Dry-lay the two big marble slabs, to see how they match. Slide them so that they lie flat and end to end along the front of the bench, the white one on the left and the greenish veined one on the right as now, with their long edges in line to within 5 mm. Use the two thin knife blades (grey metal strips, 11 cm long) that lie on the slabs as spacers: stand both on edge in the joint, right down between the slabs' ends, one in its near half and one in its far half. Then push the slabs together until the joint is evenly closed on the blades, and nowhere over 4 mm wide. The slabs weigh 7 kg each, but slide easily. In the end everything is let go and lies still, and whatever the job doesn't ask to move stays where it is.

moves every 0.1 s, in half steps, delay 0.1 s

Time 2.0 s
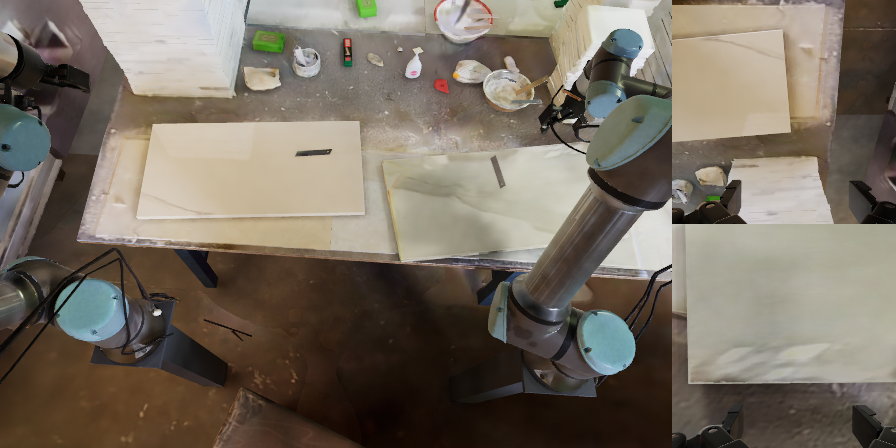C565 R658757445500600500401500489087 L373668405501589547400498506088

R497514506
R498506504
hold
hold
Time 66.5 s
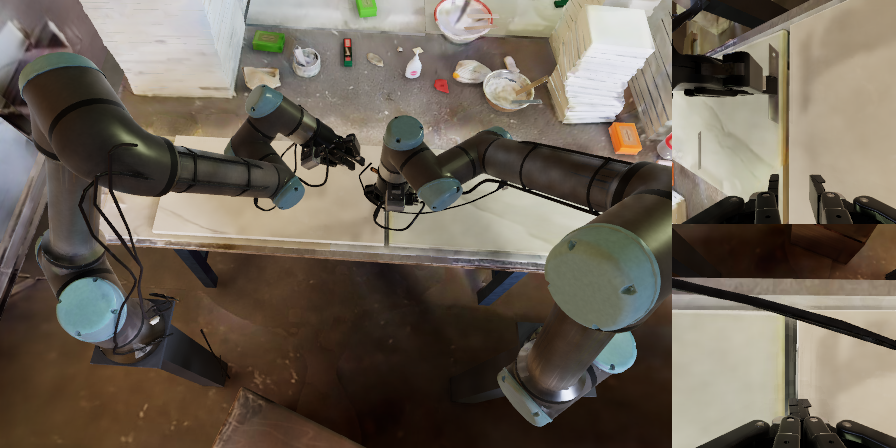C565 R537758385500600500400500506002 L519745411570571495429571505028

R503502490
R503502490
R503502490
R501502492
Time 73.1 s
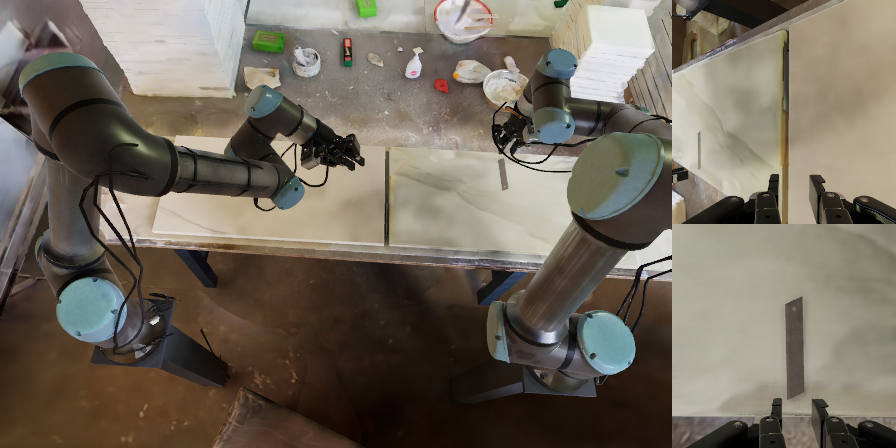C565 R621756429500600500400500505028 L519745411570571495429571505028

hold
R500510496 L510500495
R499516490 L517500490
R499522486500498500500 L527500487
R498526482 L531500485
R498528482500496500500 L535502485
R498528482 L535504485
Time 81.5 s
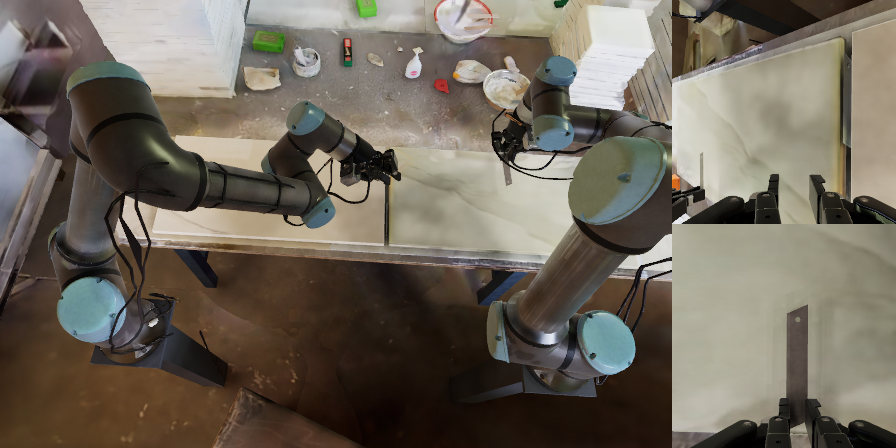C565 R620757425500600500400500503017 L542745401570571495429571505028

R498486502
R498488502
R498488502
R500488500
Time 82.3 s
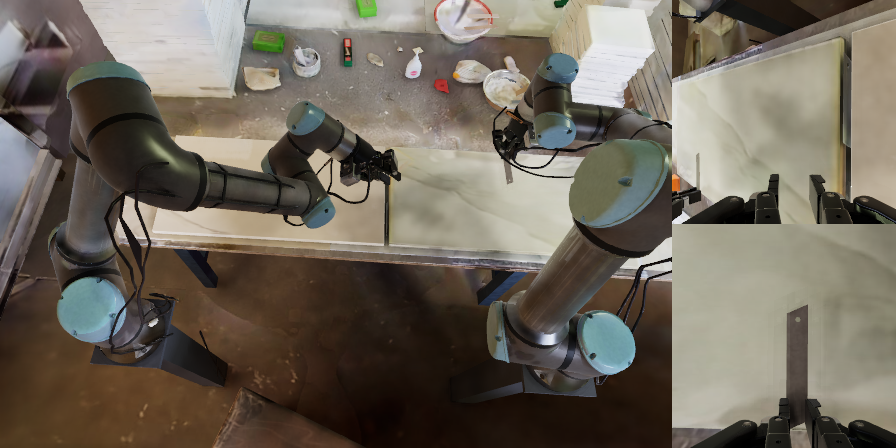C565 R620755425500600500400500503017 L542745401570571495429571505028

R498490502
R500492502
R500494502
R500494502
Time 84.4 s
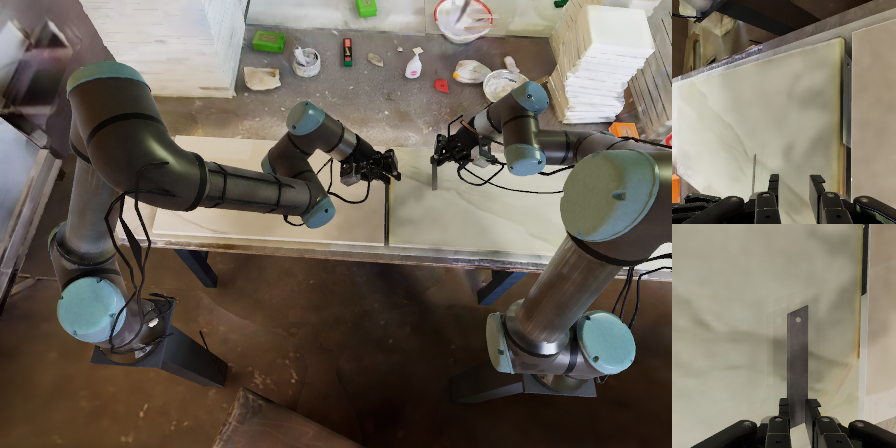C565 R563754418447584508416447504017 L542745401570571495429571505028

R349458434495496551490
R401472453495496535490
R443484471496498520490
R470492485497498510490
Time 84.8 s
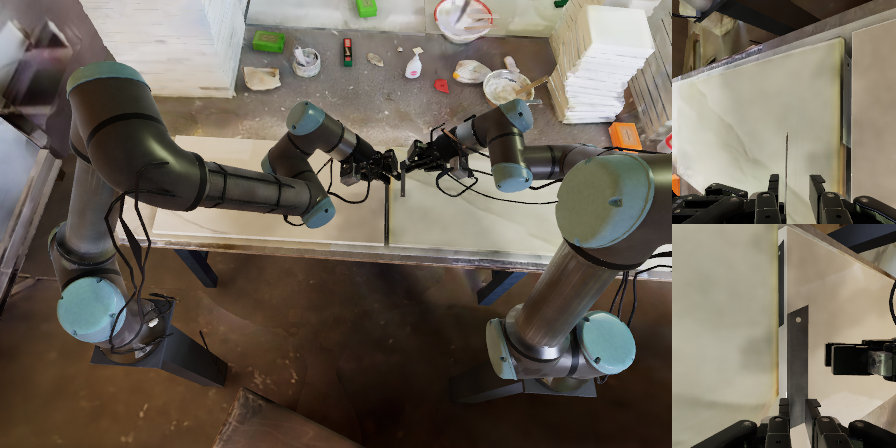C565 R547749411432573505427432504017 L542745401570571495429571505028

R485498491
R494500497
R496502498
hold
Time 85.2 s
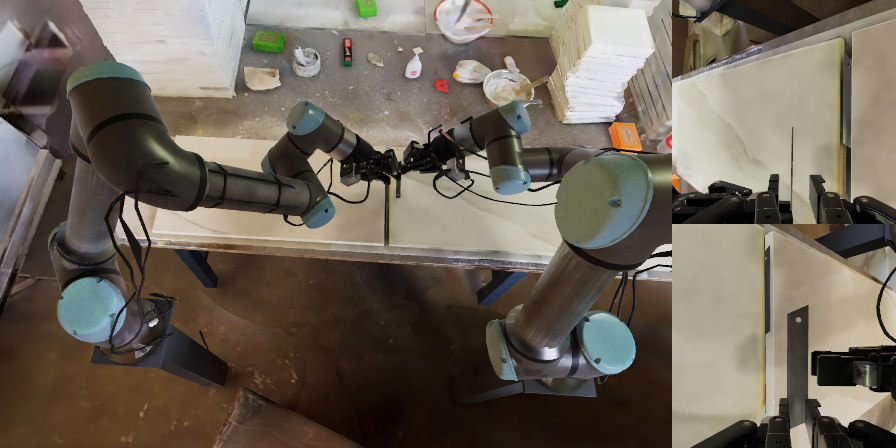C565 R544749410430571504429430504017 L542745401570571495429571505028

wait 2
L506506501
L514510501
L518514500
L520514498
L516512498
L512510499
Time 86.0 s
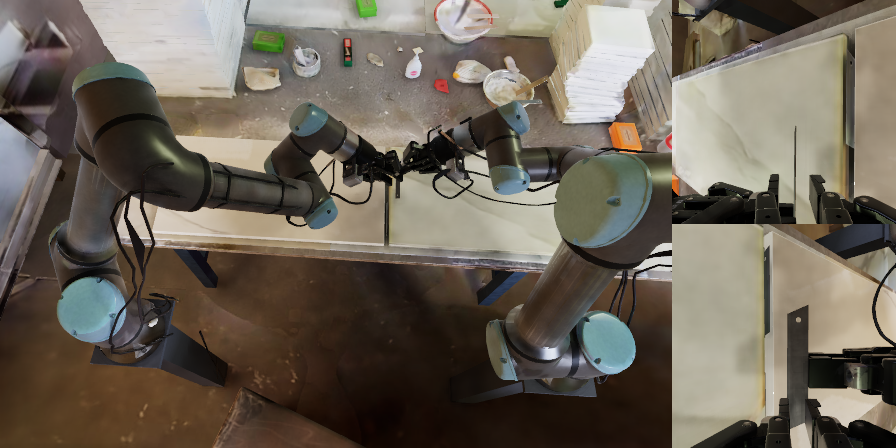C565 R544749410430571504429429504017 L543747401570571495429570505028

L508506499500500500472
L504504500500500500472
L502502500500500500472
hold
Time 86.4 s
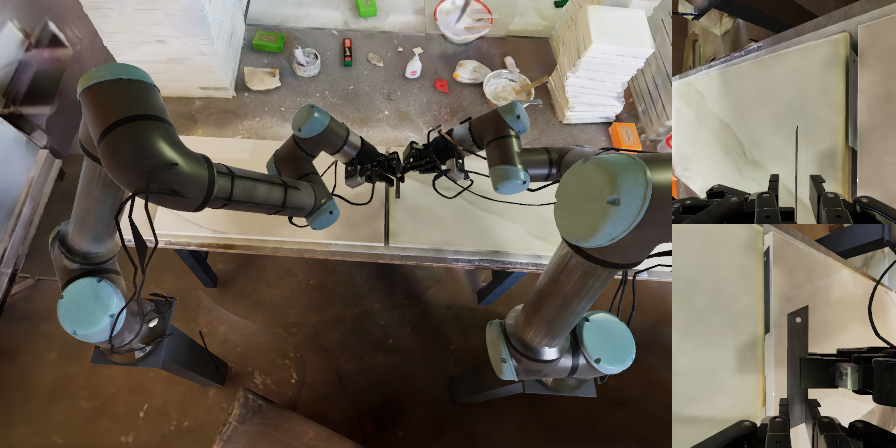C565 R544749410430571504429429504017 L544747401570571495429570505023

L502500500500500500483
hold
R502500500500500500514
R502498500500500500511
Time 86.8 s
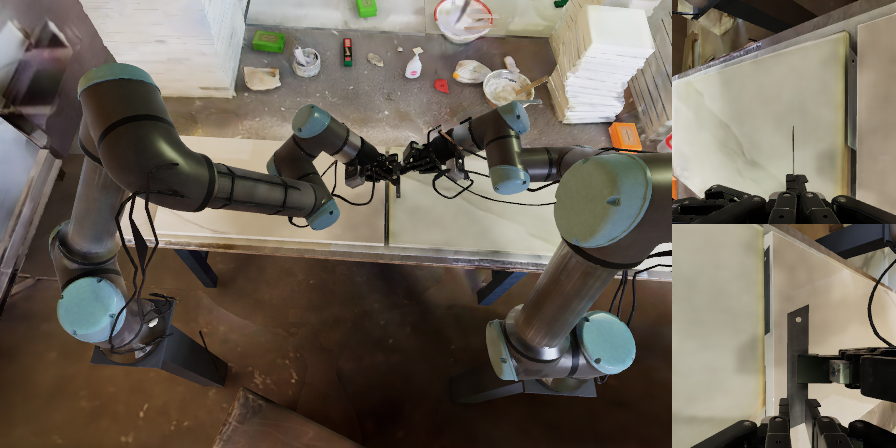C565 R544749410430571504429429504017 L544748401570571495429570504002

R508492499500500500511 L498502502500500502498
R516484498500500500511 L494506505501500506498
R522480498502500500508 L493512513502500520498
R528478499 L492516521503500532498
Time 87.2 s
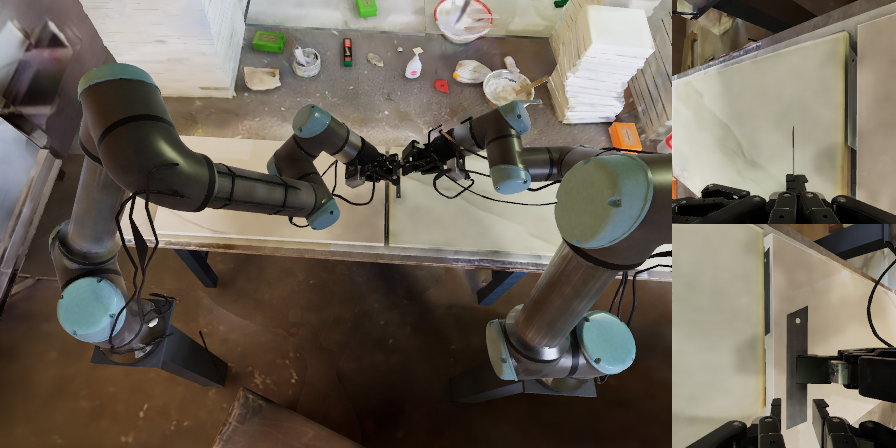C565 R545748409430571504429430504028 L544749401569572495428569504002

R532480497501500494500 L491514527502500540498
R534484499501500488500 L491514531503500548498
R538490498498500482492 L489514533503500550499
R540494498500500476492 L489514533503500552499
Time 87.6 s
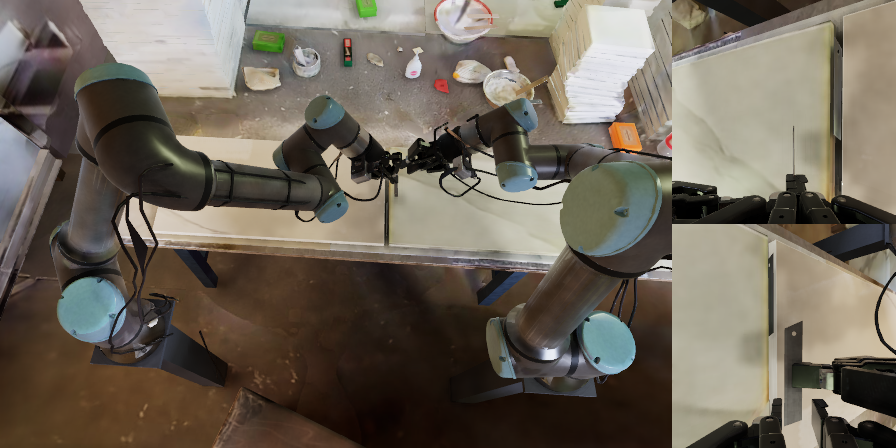C565 R548746409431572504428431504028 L543751404557582496418557505002

R542496500499500474488 L489512533503500554499
R544498498499500474488 L489514533503500554499
R542498498499500472490 L489516533503500556499
R542498498499500472492 L489518533503500554499
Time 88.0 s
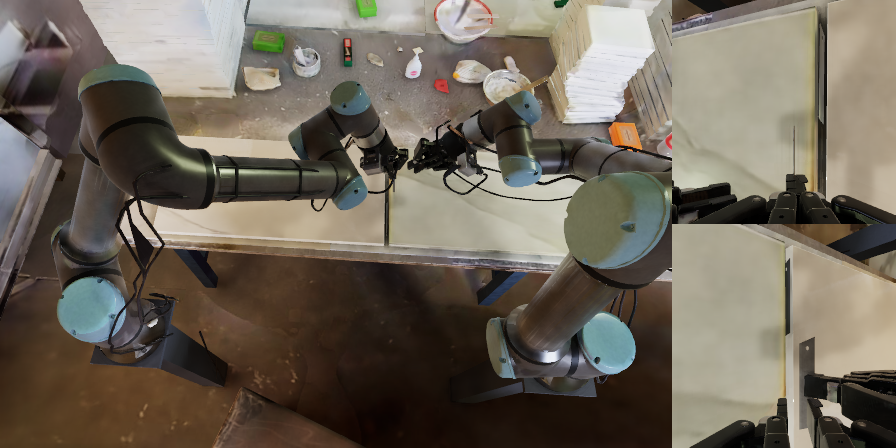C565 R554746409440580504420440505017 L542753409535594497407535505002

R532498499500500480495 L490512525504500542499
R532498499498500480492 L490512525504500540499
R530498499498500480495 L492512525504500538499
R526498499498500484500 L492512521501500534499
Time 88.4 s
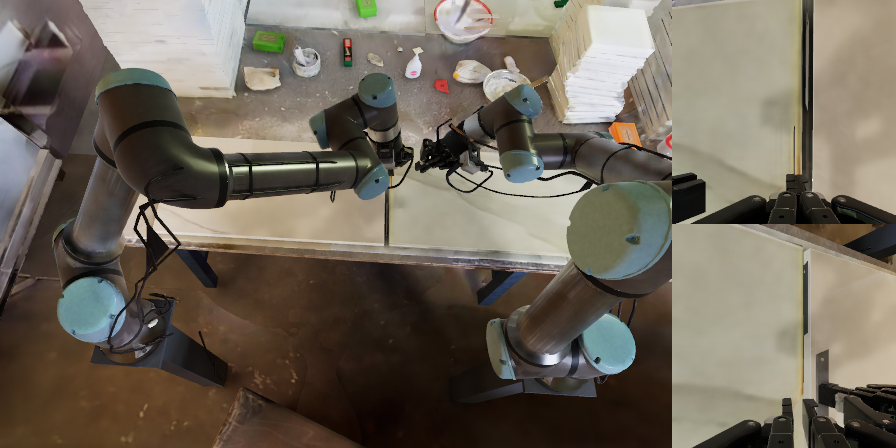C565 R558746409447585503416447505012 L541754412519598499402519506002

R526498499500500482492 L494510519501500530499
R526498499500500484495 L496508517501500526499
R526498499500500484500 L495508515500500522499
R520498500501500486500 L497506510502500518498
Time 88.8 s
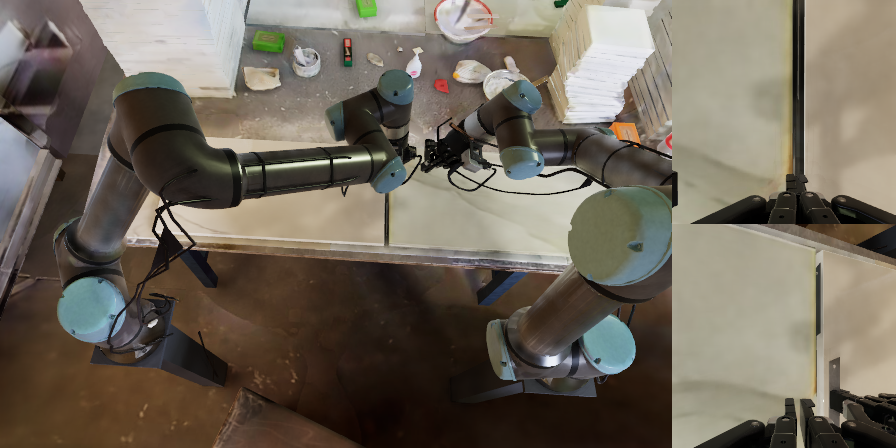C565 R561746408453588503412453505006 L540756414506600499400506506002

R520498500499500488495 L497506508501500512498
R518498498499500488495 L497506508501500508498
R518498498499500488495 L499504506
R518498498501500488495 L499504506
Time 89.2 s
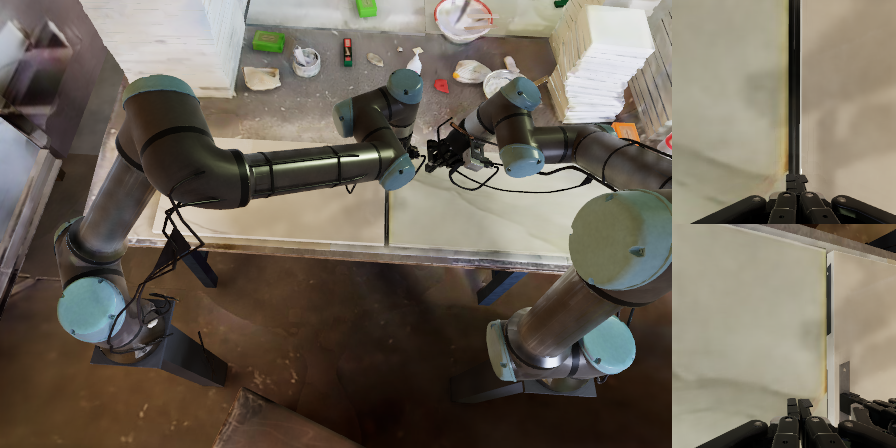C565 R563746408458591502409458505003 L540756415500600500400500506002

R516498500501500490500 L499504506
R512496501501500492500 L499504508
R508496501 L497506510
R504498502 L497506510
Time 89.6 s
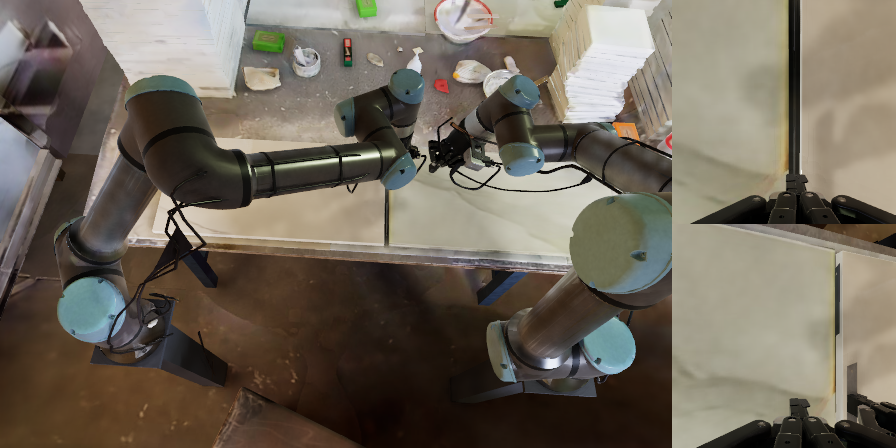C565 R565746408462592502408462505000 L540756416500600500400500506002

L497506510
L497506510
L497504510
L497504510
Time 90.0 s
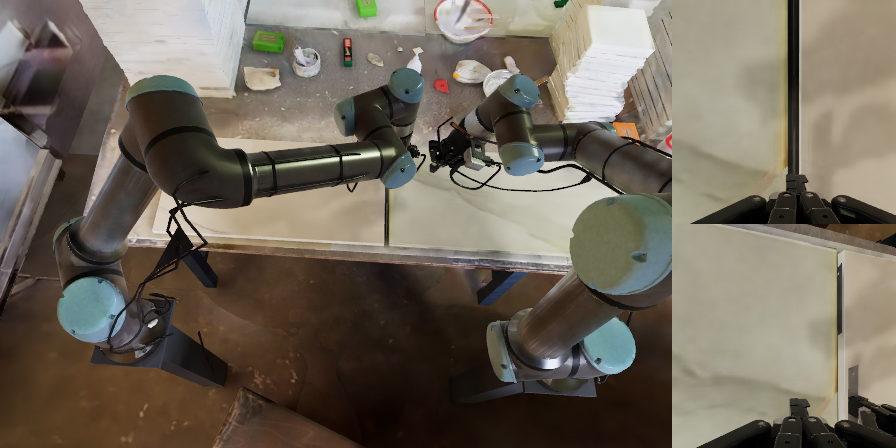C565 R566746408463593502407463505000 L540757417500600500400500506002

L497504510
L497504508
L497504508
L497504508
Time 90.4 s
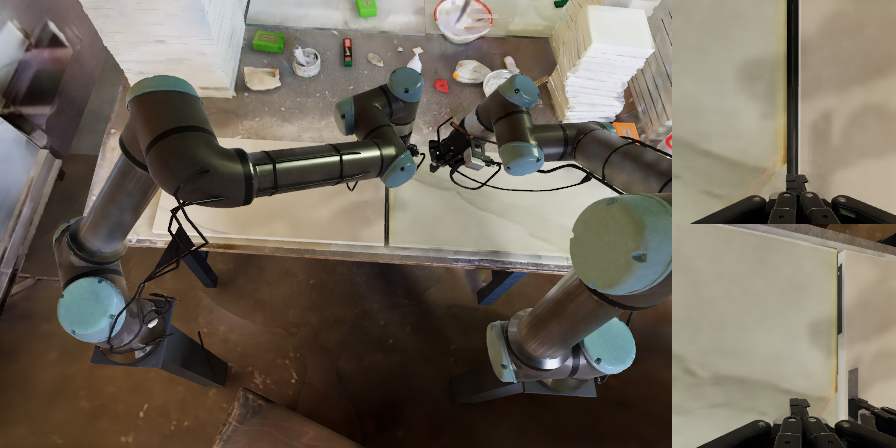C565 R566746408463593502407463505000 L540757418500600500400500506002

L497504510
L497506510
L499506510
L499504508
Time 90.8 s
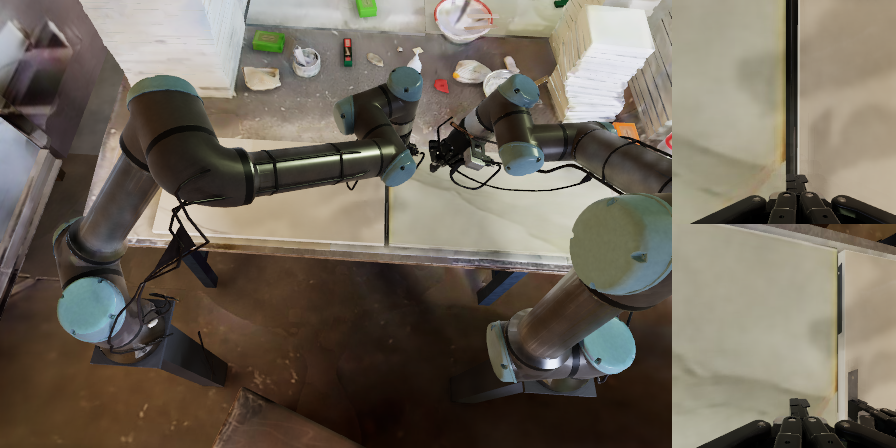C565 R566746408463593502407463505000 L540758419499600500400500506002

L499502506
L498502504
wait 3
R515502505500502500500
R552506521500510496500
R613514541499520492500
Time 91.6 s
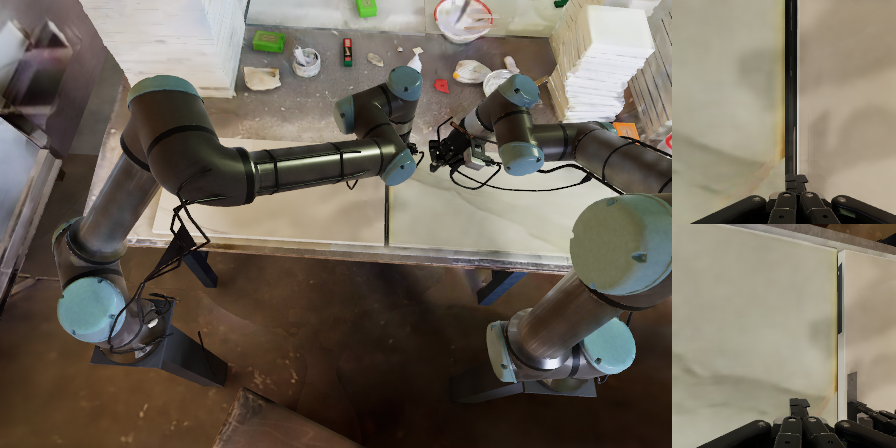C565 R566746409463593503407463505000 L539758419500600500400500506002

R687524558499532486500
R760532565498542480500
R722528551498536482500
R769532542496544478500
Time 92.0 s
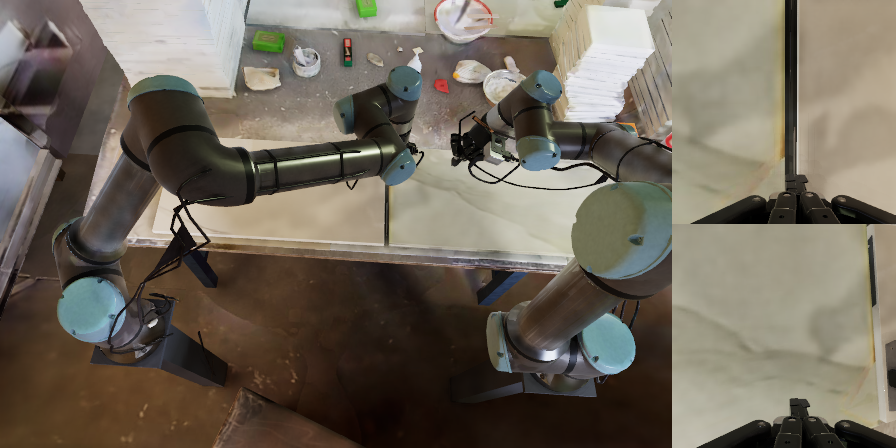C565 R589748416469595507407469518000 L539758419500600500400500506002

R703524524496532484500
R758530511494542480500
R808534486490550477500
R757530481492542481500
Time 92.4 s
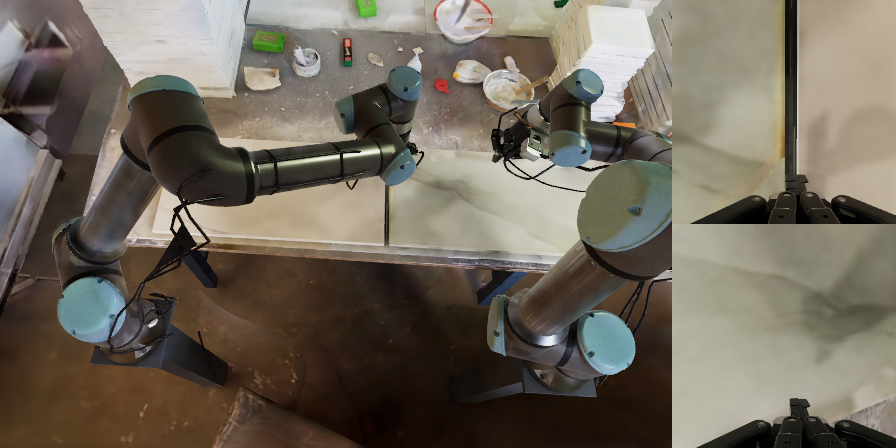C565 R614751419477597510408475532000 L539758419500600500400500506002

R797532453488548479500
R717524457490536485500
R750526429488542483500
R769526399484546481500
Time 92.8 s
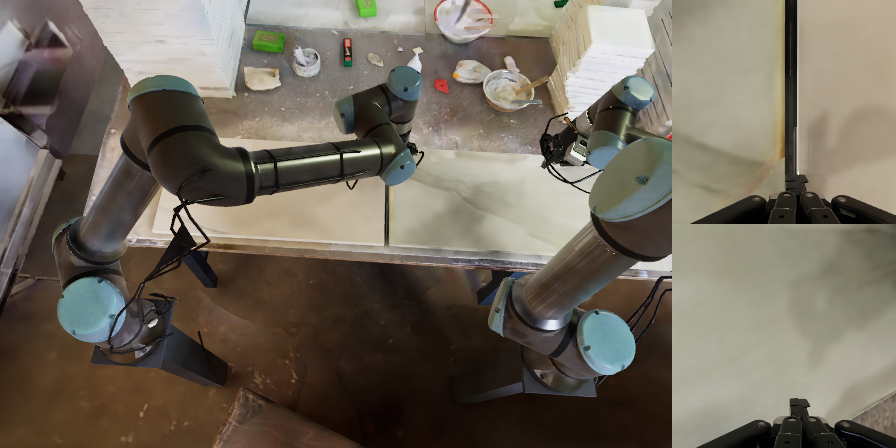C565 R647754416487599509414484549000 L539758419500600500400500506002

R717522413486538485500
R722522390485540485500
R705520381485538487500
R685518381485536489500
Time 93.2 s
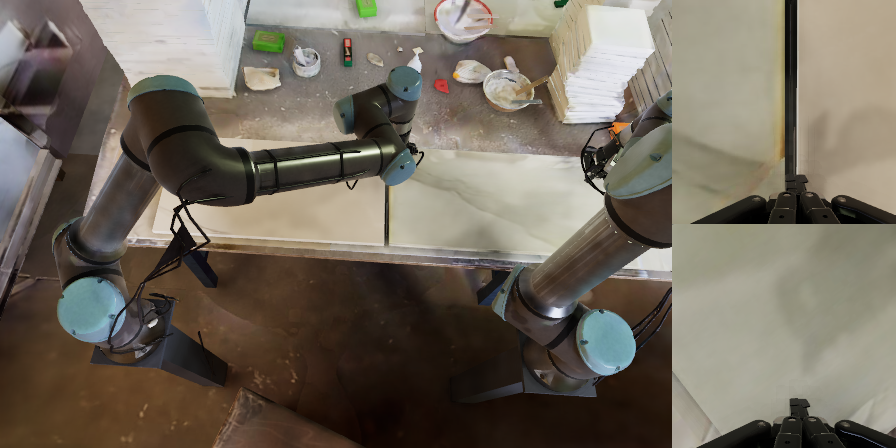C565 R676756405495600505423493564000 L539758419499600500400500506002

R647514397489530491500
R597510426491520495500
R558508454496512496500
R530506475498506498500
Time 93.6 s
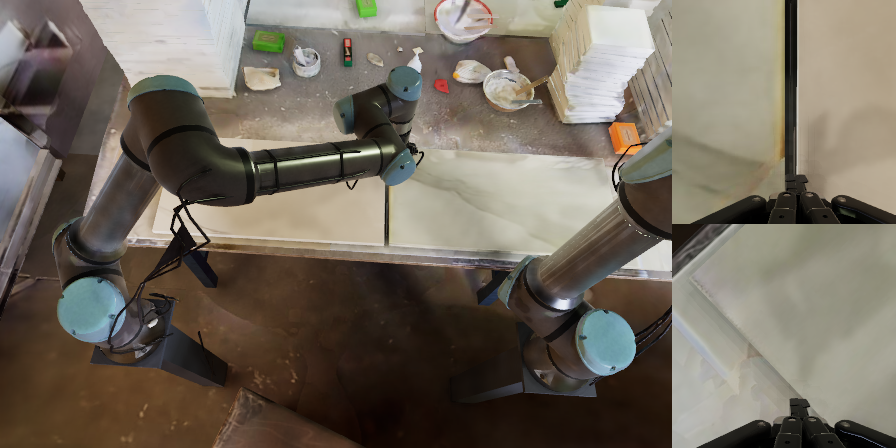C565 R694758393500600501432499573000 L539758419499600500400500506002

R515504486
R505504493
R504502496
R502502496
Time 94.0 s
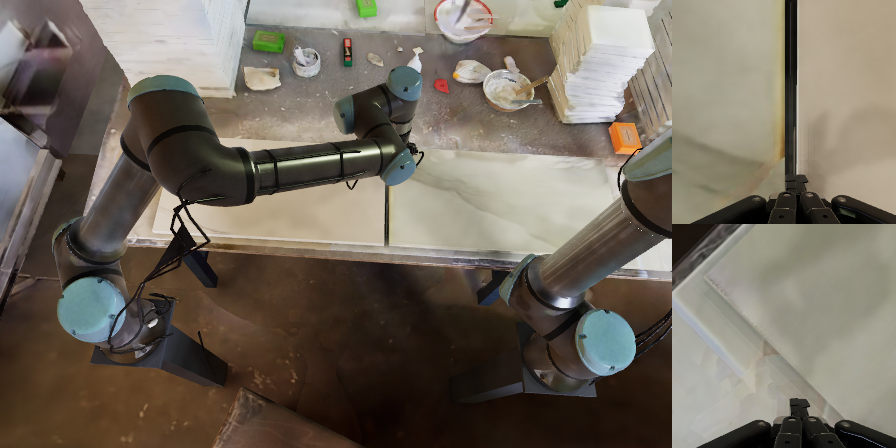C565 R697758391501600501433500574000 L539758419499600500400500506002

R500502496
R500502496
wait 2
L502504500
L504510500
L504516500
L504520500
R500506500 L504522500
R500510502 L502522500
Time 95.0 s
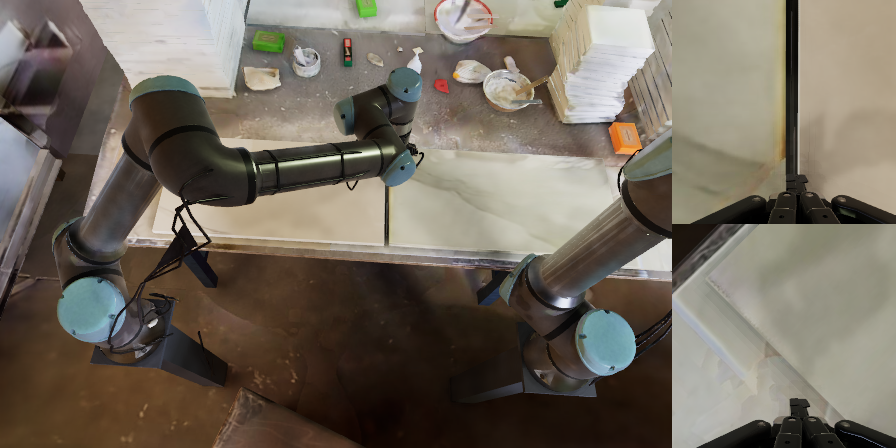C565 R697758391500600500433500574000 L540760420499600500400499506002

R498514502 L502518500
R498518504 L502514500
R496520504 L502510500500500500514
R496520504 L500506500500500500514
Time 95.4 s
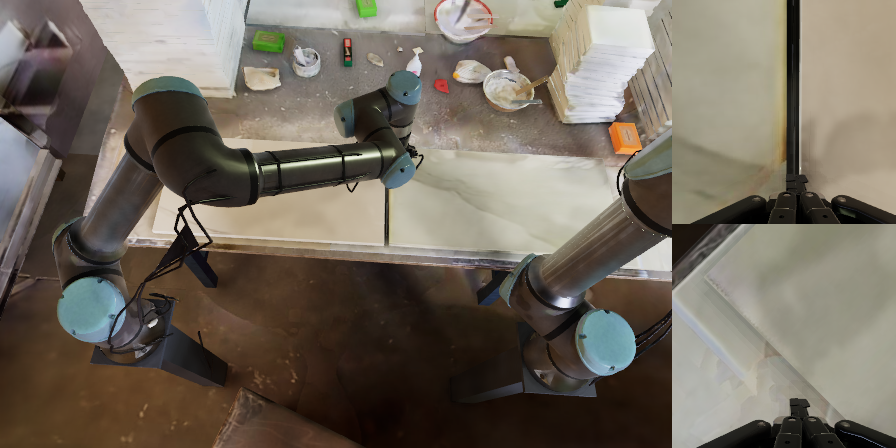C565 R697760391501600500433500575000 L540762420499600500400499506002

R494520505 L500504498500500500518
R494520503 L500500498500500500518
R494520503 L500494498500500500514
R494518503 L500488500500500500508
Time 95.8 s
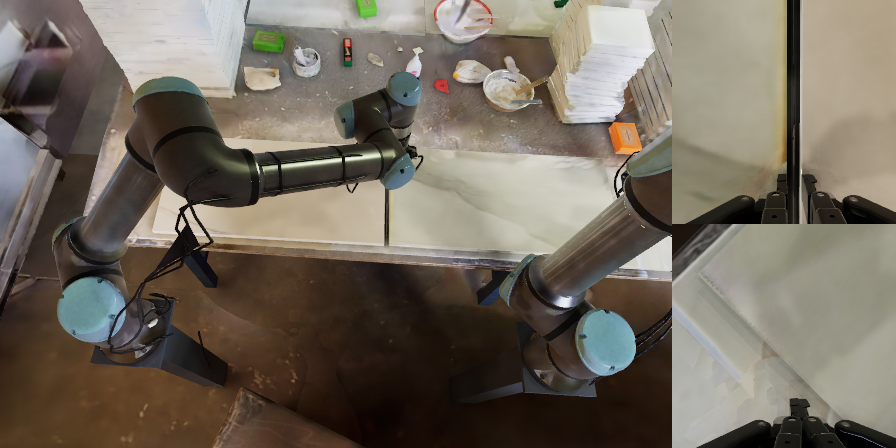C565 R697762391501600500433500575000 L540763420499600500400499506018

R494516503 L500484500500500500506
R496512502 L500480500
R496510502 L502478502500500498507
R496510500 L502476502500500498505
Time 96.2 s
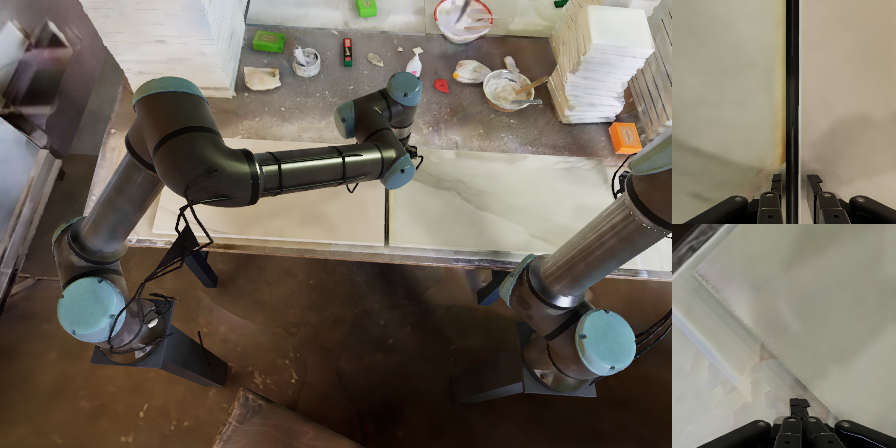C565 R697764391501600500433500575000 L540762419499600499400499506024

R496510500 L502476502500500498505
R496508500 L500476502500500498505
R496508502 L500478504
R496508502 L498478504
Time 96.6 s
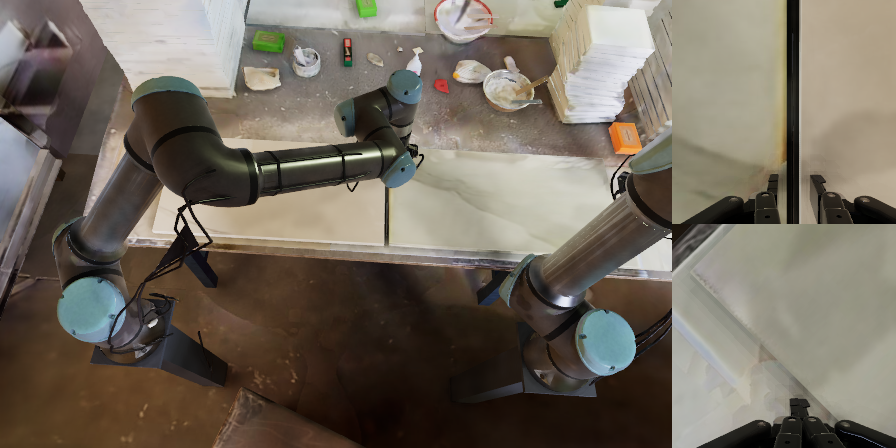C565 R696764391501600500433500575000 L540761419499600499400499506029

R496506502 L500480504
R496506502 L500482504502500500507
R496506502 L500482504502500500507
R496506500 L498482504502500500507
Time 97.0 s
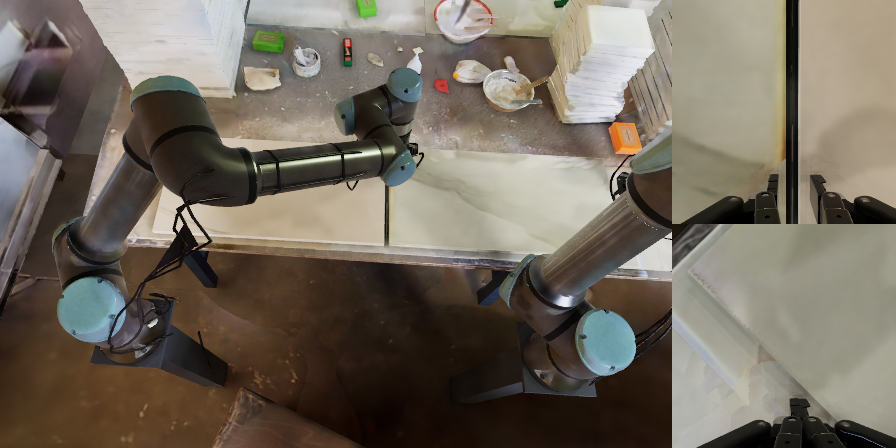C565 R696765391501600500433500575000 L540760420499600499400499506029

R496506500 L500480504500500498507
R496506500 L500480504
R498506502 L500480504
R498506502 L498480504
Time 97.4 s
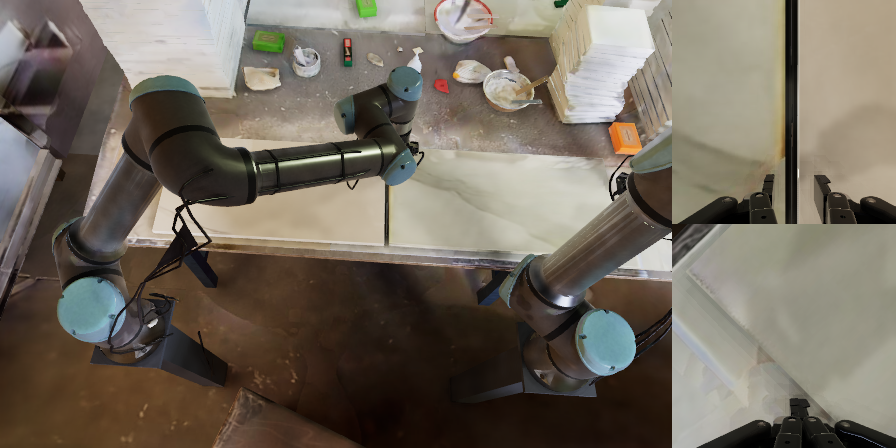C565 R696765391501600500433500575000 L540759420499600499400499506036

R498508502 L498482504
R496506502 L498482504
R496506502 L500484504
R496504500 L500486504
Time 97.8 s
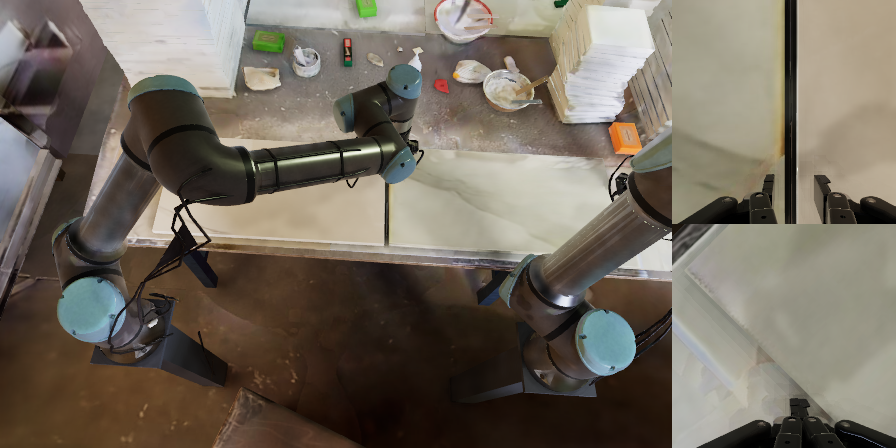C565 R696766391501600500433500575000 L539758420500600499400500506036

R498504500 L500488504
R498502500 L500488502
L500488502
L500490502
L500490502
L500492502
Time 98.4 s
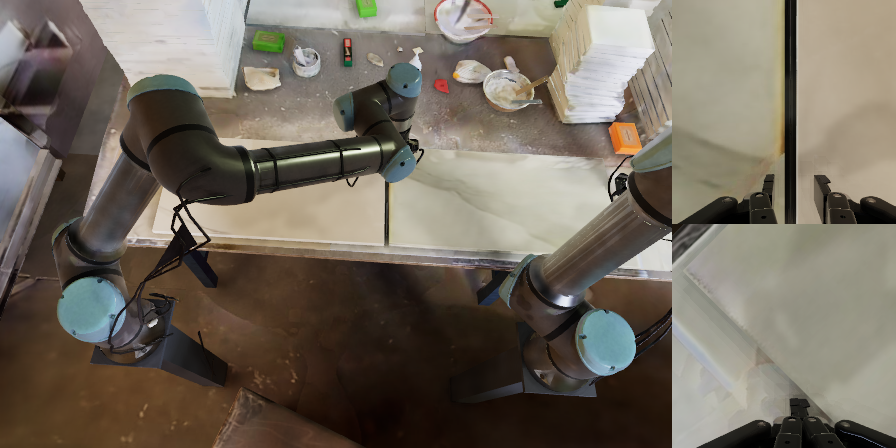C565 R696766391501600500433500575000 L539757420500600499400500506036

L500492502
L500492502
L500494500
L500494500
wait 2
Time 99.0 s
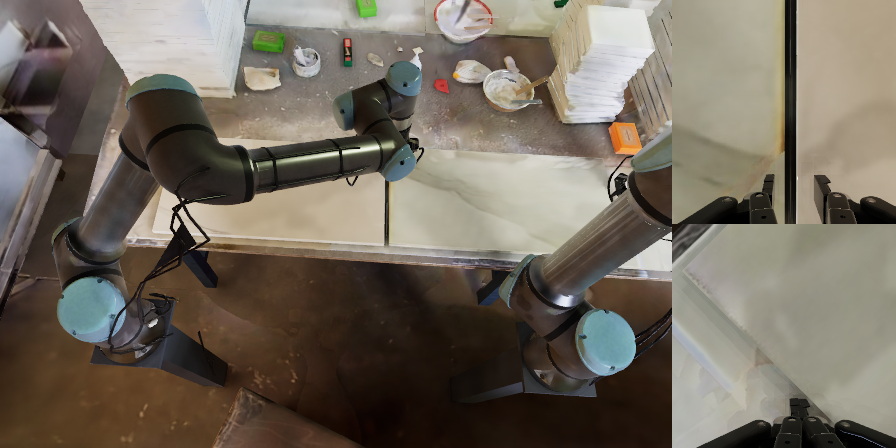C565 R696766391500600500433500574000 L539756420500600499400500506036

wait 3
R496500500 L498494504500500500509
R490500501 L495486509500500500509
R484500502 L493478513500500500517
R480500502 L492472517500500500517
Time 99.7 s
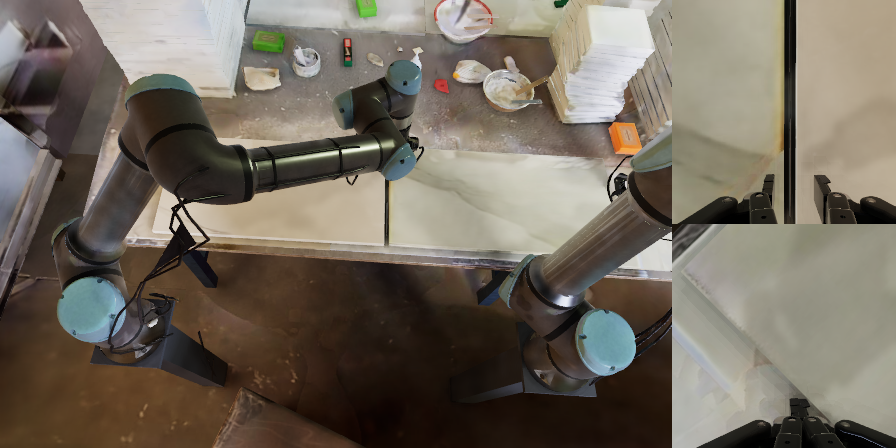C565 R695766392500600500433500574000 L539755421500600499400500506039

R478498502 L490470517500500500520
R476500500 L490468519500500500517
R476500500 L490468519500500500521
R476502500 L490468519500502500518
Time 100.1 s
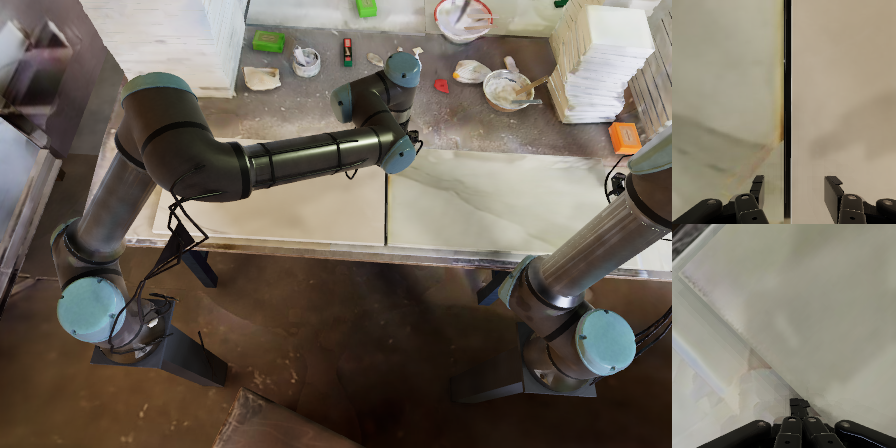C565 R693766392501600500433500575000 L538752423500600499400500506056

R478502500 L490468519500502500521
R478502500 L490468519500502500517
R484502500 L490466519500500500520
R490500499 L490466519500500500517
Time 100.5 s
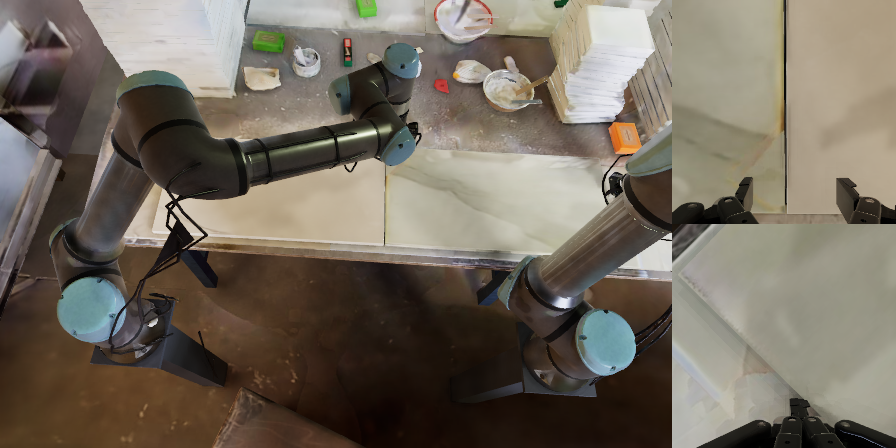C565 R692766392501600500434501575000 L537748425500600499400500506076

R494494499 L491474515502500500512
R496484498 L495482509500500500508
R498478498 L496490504
R500472498 L498496504
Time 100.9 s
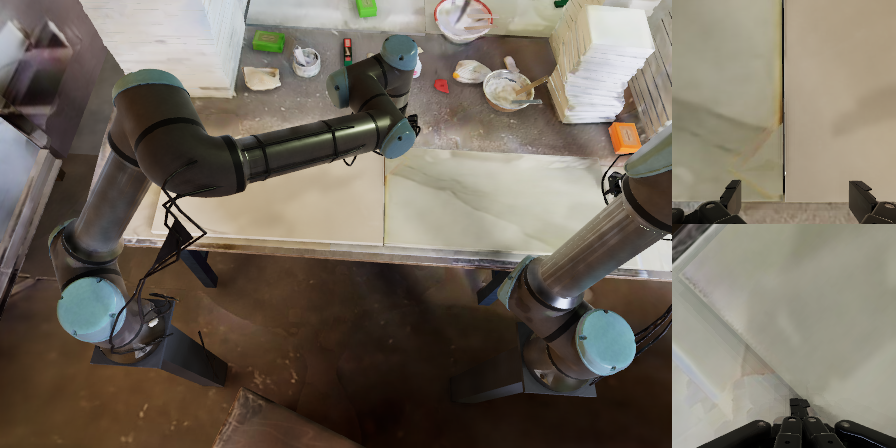C565 R691765392501600500433500575000 L536745427500600499400500506088

R502476498
R504474500500500500519
R504476500500500500519
R504476500500500500519
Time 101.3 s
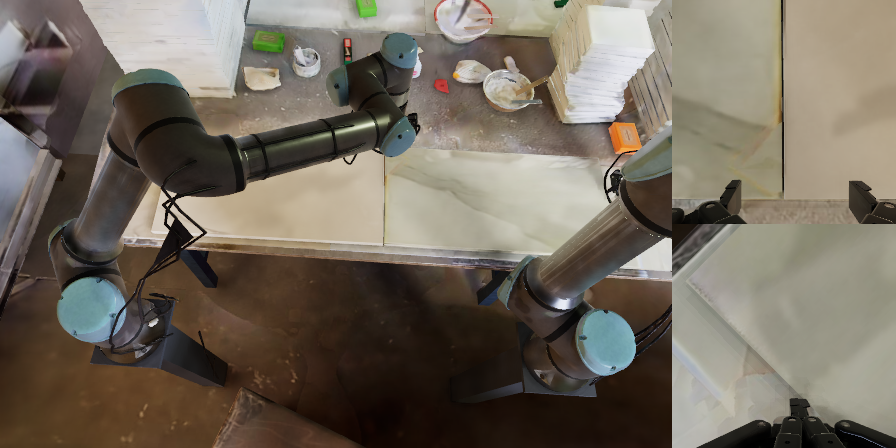C565 R691763392500600500433500574000 L536744427500600499400500506088

R504476500500500500540
R504478500500500500530
R504478500500500500523
R504480500500500500523
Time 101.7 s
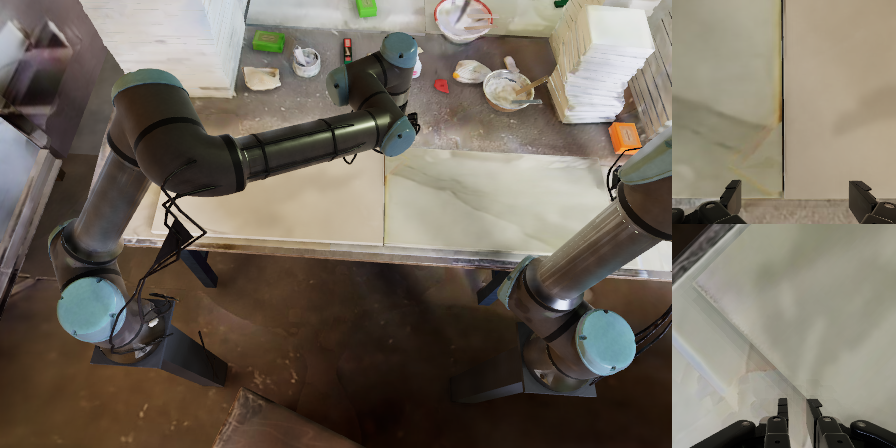C565 R691760392500600500433500574024 L536744427500600499400500506088

R504482500500500500534
R504484498500500500523
R504484498500500500523
R502486498500500500523
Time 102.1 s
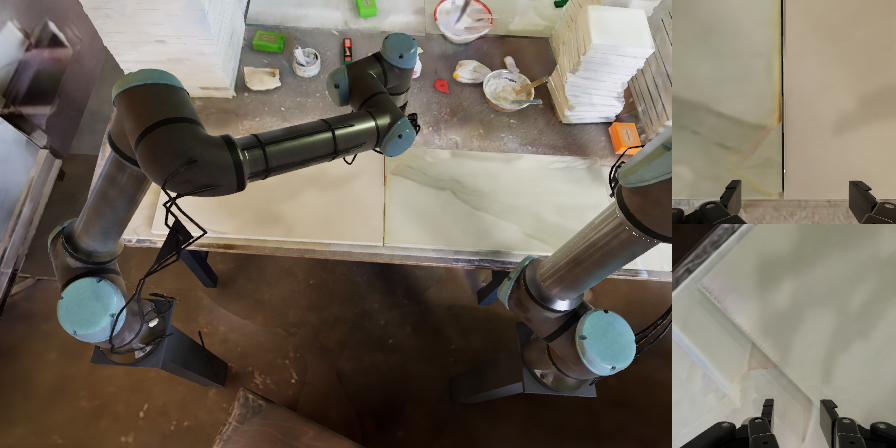C565 R691758392500600500433500574047 L536744427500600499400500506088

R502486500500500500511
R502488500
R502490500
R502490500500500500523
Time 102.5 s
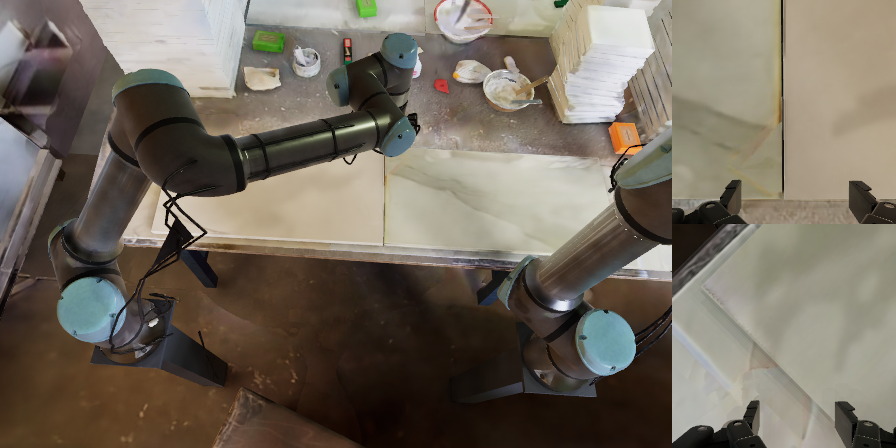C565 R692757392500600500433500574064 L536744427500600499400500506088

R502490500500500500523
R502490500500500500523
R502490500502500498523
R502490500502500498510
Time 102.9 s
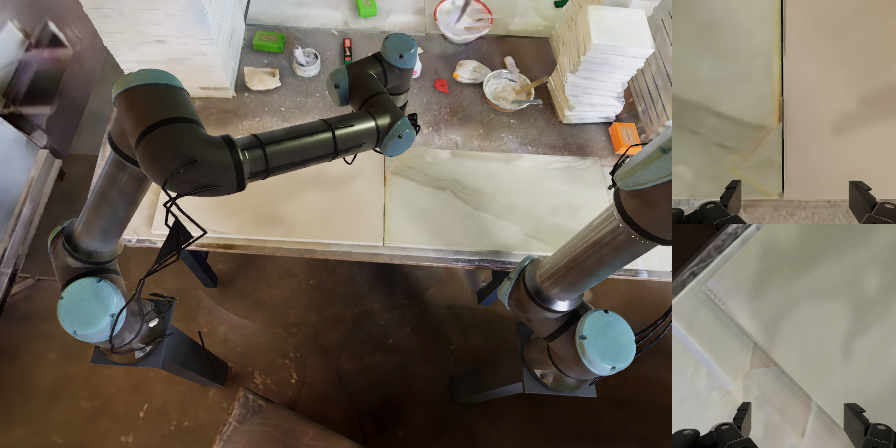C565 R692756392500600499433500574088 L536744427500600499400500506088

R502490500
R502490500
R502492498
R502492498
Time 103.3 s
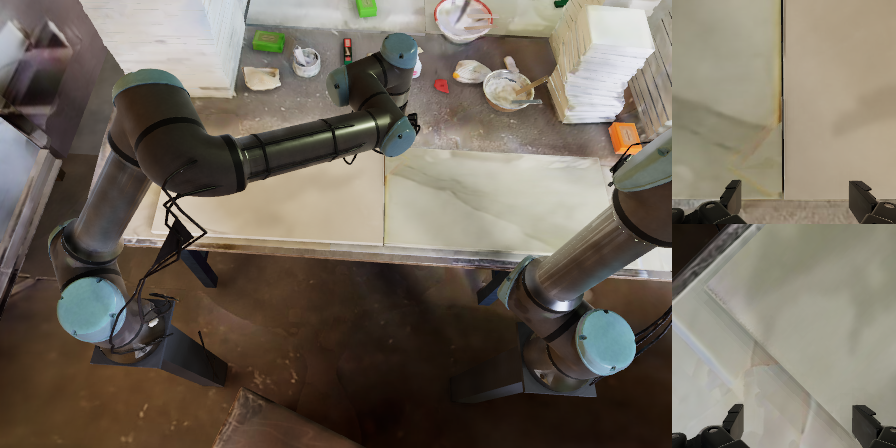C565 R692754392500600500433500574087 L536744427500600499400500506088

R502494498
R502496498
R502496500
hold
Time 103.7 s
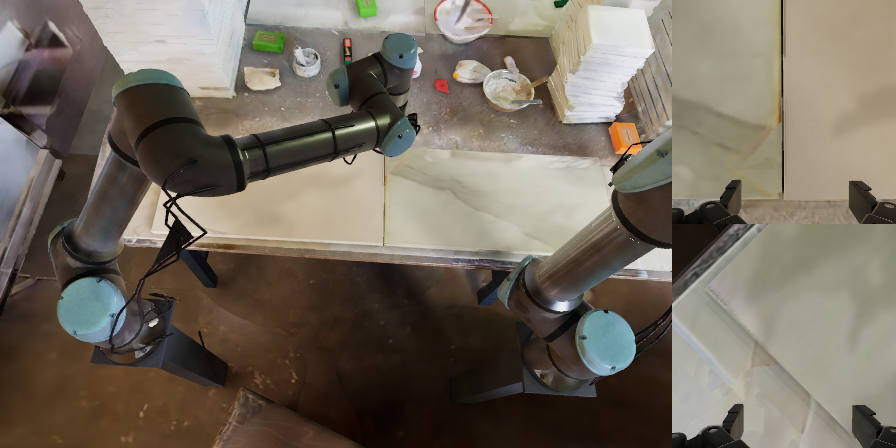C565 R692754392500600500433500574087 L536744427500600499400500506088

hold
hold
hold
hold
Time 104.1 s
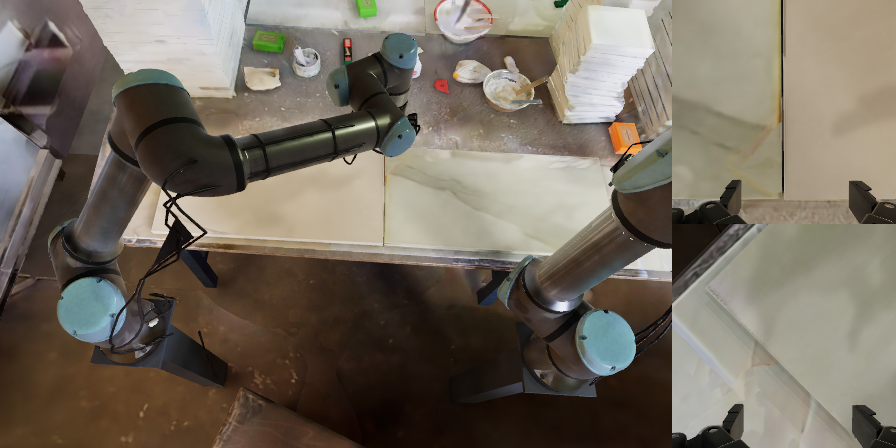C565 R692754392500600500433500574087 L536744427500600499400500506088

hold
hold
hold
hold
